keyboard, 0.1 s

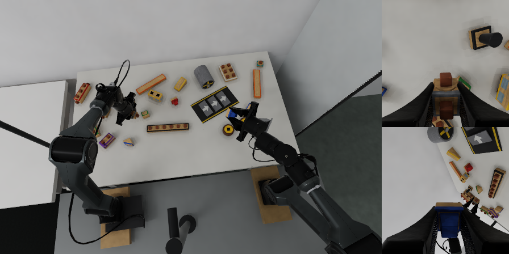R 132 682 323, -65 36 67, -26 72 -64, 31. L -276 841 399, 6 99 14, 36 -15 92, 31. Camera 908, -2 93 37, 100 2 0

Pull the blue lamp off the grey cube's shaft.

R> x31 L> a4 f3 s3 k1 x31
